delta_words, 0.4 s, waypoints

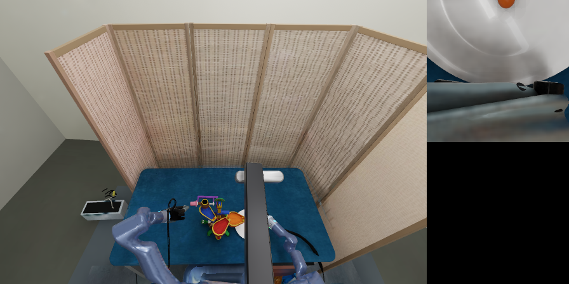R 317 1278 549, 17 96 20, -78 1 62, 68, tips -37 70 135, -34 156 133, -28 83 92, -42 84 79, -72 97 93. L -151 1025 471, 89 -15 43, -6 90 44, 29, tips 17 82 123, 15 133 126, 15 85 84, 29 85 71, 58 99 87. Camera 1302, 0 72 70, 100 0 0

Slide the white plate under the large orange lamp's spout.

R up 26 away 2 tipaway 0 open 6t500500500i500500500 L right 0 tipaway 0 open 5t500500500i500500500l500500500
